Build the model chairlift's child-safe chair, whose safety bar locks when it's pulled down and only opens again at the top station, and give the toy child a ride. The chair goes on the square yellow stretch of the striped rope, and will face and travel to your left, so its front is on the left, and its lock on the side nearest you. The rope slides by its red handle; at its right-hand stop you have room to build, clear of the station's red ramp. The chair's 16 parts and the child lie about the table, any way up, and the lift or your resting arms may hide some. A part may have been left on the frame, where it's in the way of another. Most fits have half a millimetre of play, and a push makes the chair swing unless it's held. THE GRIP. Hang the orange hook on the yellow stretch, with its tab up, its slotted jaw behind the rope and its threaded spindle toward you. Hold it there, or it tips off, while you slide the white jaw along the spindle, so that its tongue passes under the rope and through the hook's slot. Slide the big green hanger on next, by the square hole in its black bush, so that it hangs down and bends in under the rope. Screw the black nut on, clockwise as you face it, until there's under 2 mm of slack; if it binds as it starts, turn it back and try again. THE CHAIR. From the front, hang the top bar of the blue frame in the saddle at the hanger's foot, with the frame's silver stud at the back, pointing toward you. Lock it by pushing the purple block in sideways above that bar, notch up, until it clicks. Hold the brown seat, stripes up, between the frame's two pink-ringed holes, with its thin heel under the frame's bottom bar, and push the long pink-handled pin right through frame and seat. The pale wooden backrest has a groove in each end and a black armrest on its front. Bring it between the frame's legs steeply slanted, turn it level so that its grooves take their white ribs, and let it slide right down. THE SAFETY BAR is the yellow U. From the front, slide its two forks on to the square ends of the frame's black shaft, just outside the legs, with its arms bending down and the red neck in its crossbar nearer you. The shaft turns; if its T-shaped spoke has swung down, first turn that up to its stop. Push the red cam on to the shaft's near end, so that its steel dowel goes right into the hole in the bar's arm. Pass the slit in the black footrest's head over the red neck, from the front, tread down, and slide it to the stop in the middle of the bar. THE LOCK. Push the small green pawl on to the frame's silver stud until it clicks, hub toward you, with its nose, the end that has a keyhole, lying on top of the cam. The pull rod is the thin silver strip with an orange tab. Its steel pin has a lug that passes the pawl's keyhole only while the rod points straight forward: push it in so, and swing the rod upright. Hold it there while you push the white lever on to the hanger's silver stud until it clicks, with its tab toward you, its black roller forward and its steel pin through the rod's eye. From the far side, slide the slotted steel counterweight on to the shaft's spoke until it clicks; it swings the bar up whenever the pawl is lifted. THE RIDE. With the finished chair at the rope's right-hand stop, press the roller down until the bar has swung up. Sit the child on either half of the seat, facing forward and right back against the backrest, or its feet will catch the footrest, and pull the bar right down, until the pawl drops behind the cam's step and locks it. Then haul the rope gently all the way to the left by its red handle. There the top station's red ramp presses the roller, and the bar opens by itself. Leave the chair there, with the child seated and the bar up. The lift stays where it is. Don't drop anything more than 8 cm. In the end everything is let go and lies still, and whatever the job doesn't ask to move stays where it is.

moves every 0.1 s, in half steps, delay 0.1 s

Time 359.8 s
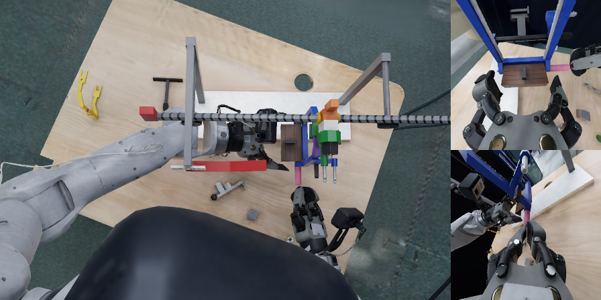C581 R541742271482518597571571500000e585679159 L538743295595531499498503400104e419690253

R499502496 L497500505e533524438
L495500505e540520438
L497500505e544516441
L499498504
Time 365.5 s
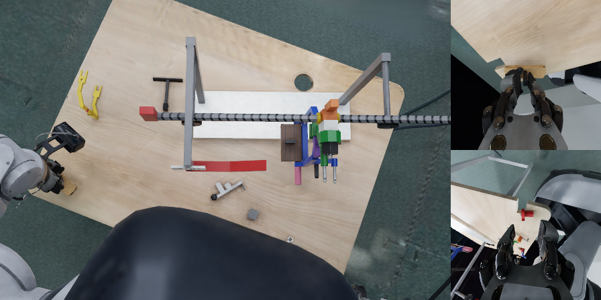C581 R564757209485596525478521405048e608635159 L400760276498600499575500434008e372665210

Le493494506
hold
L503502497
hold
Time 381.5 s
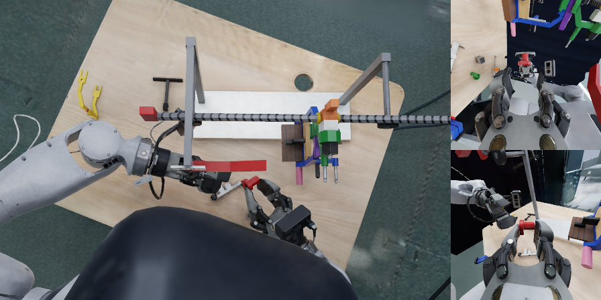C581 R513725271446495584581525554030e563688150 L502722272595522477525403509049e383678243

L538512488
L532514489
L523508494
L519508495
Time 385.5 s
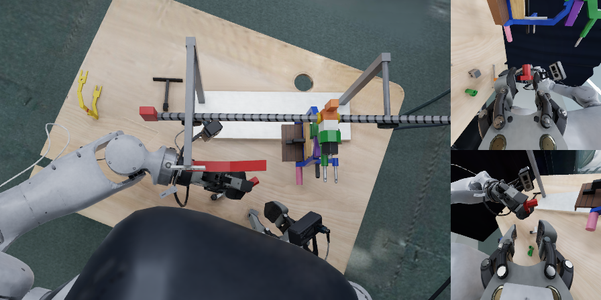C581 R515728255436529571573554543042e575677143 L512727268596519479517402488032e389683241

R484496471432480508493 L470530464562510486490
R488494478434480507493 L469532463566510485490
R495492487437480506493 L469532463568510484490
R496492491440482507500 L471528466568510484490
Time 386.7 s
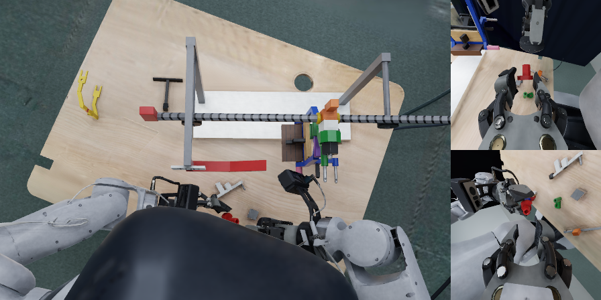C581 R511728247420559509559581495034e585683166 L504736250598515489490497401032e384681227

R504504499 L504496484512502497490
L502498491
L501498496
L501498496
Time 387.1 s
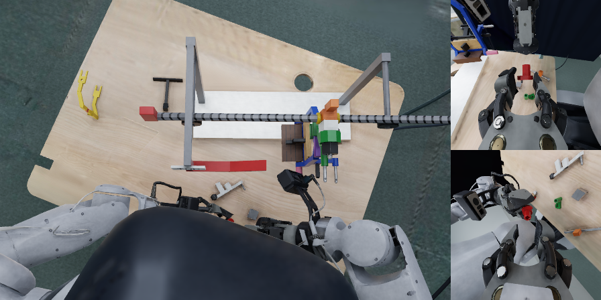C581 R512728246420560509559580495034e586682167 L505736249598514489489502401032e384681226

L501498496
L501498496
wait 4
R486510504
R476518504499502498500
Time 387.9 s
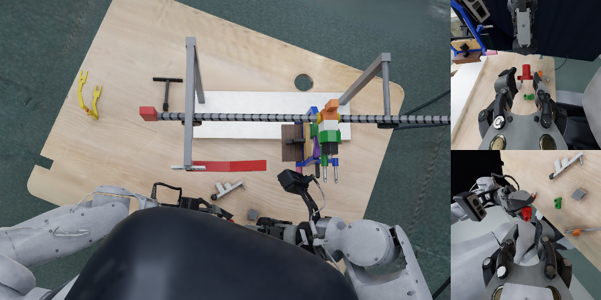C581 R511729247420560509560580495034e586682167 L505736248598514489489502401032e384681226

R476512504
R480510503
R483512505
R482510503
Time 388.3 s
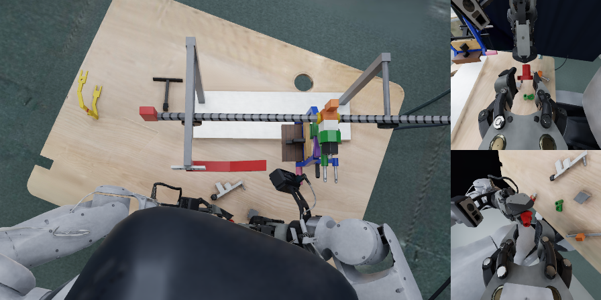C581 R507732247421560509560580494034e584684168 L505736248598514489489502401032e384681226

R486508502
R488508501
R488508501
R486508504
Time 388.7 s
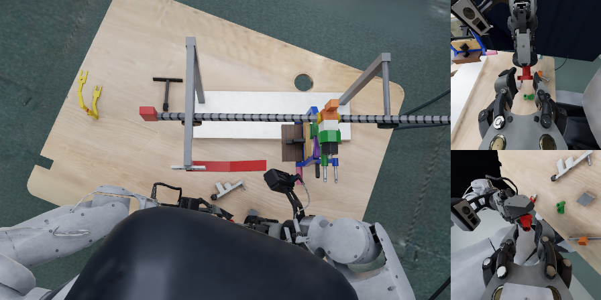C581 R505734247421560509560580494034e582685169 L505736248598514489489502401032e384681226

R488506503
R492502502500500500467
R496500501499500498467
R498500501499500498480
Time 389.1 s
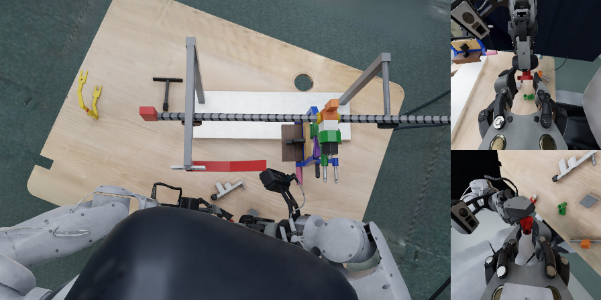C581 R504735248421561509560579494016e581686169 L505736248598514489489502401032e384681226

R498500501500500500486
R500500500500500500486
R498500501500500500486
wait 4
L500500500500500500514
L500500500500500500514
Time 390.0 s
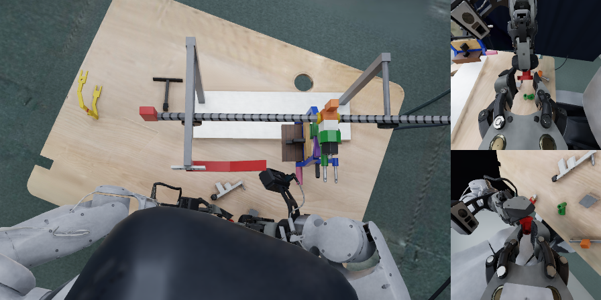C581 R504735248421561509561579494016e581686170 L504736249598514489489502401032e384681226

L500500500500500500512
hold
hold
hold
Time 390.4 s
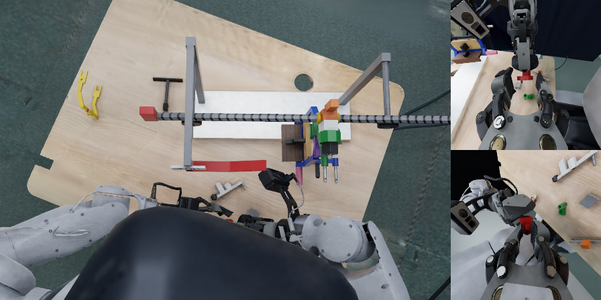C581 R503735248421561509561579494016e582685169 L504736249598514489489502401044e384681226

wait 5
R512500499510500491490
R524502496522498482490
R536502488536494472490
R544504486545494466490
R552504484550494460490 L478496502
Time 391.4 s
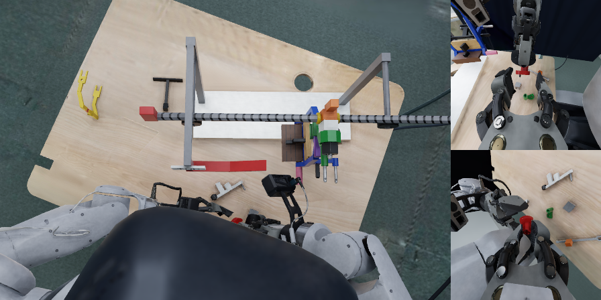C581 R510736248434571525575565513016e586680163 L504736249598514489489502401044e383680226

R554504484554494455490 L456494505
R555500488556496452490 L433500520513502509500
R549498491554496453490 L423502530525506518500
R549498499552498453490 L413504548544512532500
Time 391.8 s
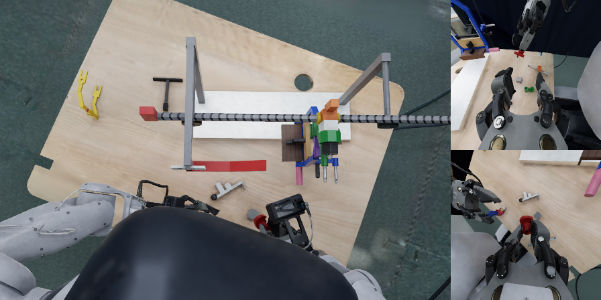C581 R523735250459573556591525534016e592669154 L493735251597520489486509401044e376673229

R547498504552500455490 L410506559556518541500
R546498509553502457490 L413502564563520543500
R549502512552504455490 L417504563564520545500
R550502518554504455490 L421504560562520546495
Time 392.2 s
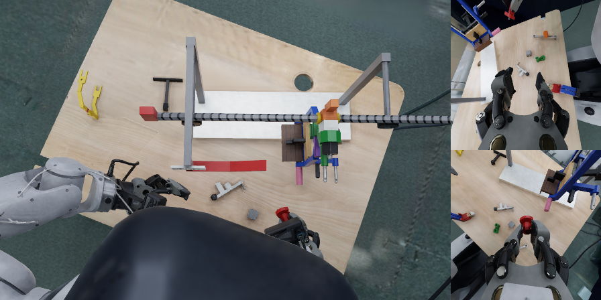C581 R534732254483553583592478533016e592665149 L476738263584554493466542416044e365657238

R547500523555506457490 L421504562561520544495
R547502523551506458490 L421504562561520544492
R544500526551506458490 L421504560562520546495
R540500527544506464490 L423502560562520546493
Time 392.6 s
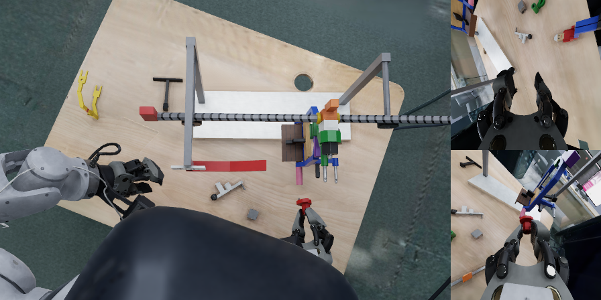C581 R544730260498518598579440513016e585672148 L459739277562578513439558446036e361642245

R536502528538504471490e444550498 L423502560561520544495
R525502531524504481490e448542497 L422504558561520544493
R521506534510506491490 L421506554559520544500
R506502521 L423506553559518544500
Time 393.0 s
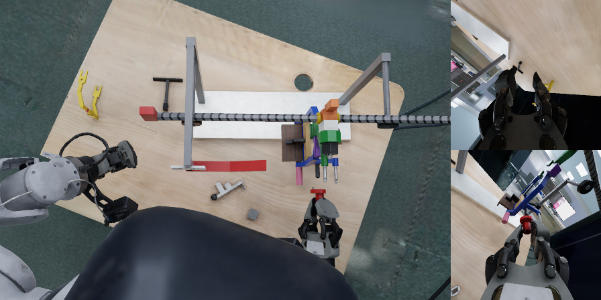C581 R549730265501499600570428499016e577679148 L443740290539581544416551482028e360635249

R503500512 L422508556559518544500
Re476506486 L423510553557516543500
Re473506482 L423510553557516543500
R504502499 L436508548548514535500
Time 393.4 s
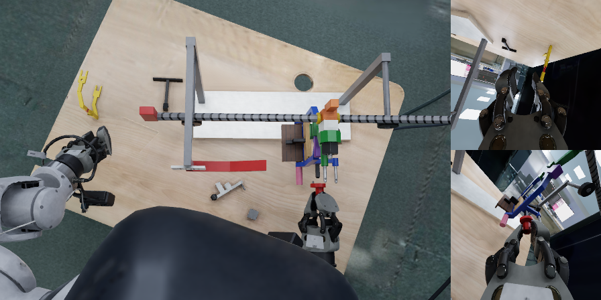C581 R549729267501498600569428498016e575681148 L427740302523565572403522511028e360639247

L442508540539512531500
L460502535531510525500
Re480504489 L471500530525508518500
Re480504489 L486500518513504509500
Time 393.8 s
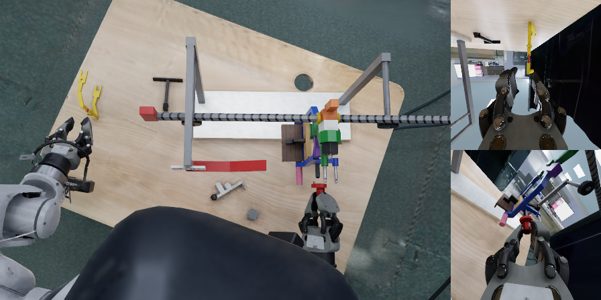C581 R549730267500498600569428499016e573681147 L418741308518550585402502520028e362643250

L496502507
L499498504
hold
hold
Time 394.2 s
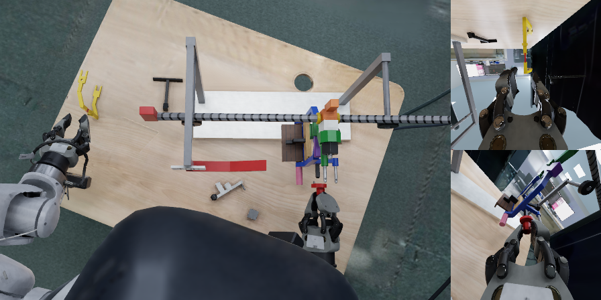C581 R549730267501499600569428498016e571682146 L418741309518549585402500521028e363644251

L503508518
L507516533
L509518541
L508518539
L507516533
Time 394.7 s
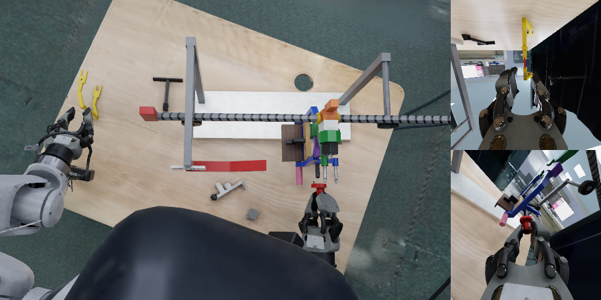C581 R549730267501499600570428498016e571682146 L419745315518550585402500520028e364647253

L506514530
L503508518502500499472
L500502508502500499472e505500511
L501500502500500500483e503496510
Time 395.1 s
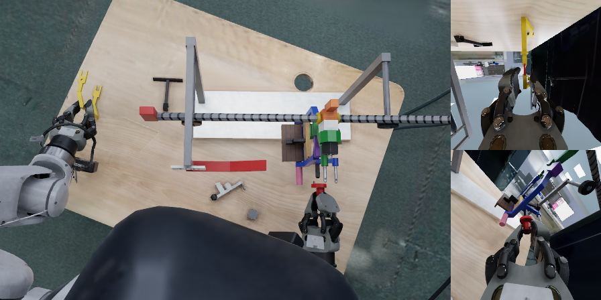C581 R549730267501499600570428498016e571682146 L420747319518549585402500520009e366649254

L501500502500500500492
L499500502500500500492
L499500502500500500492
L499490502
L498480501
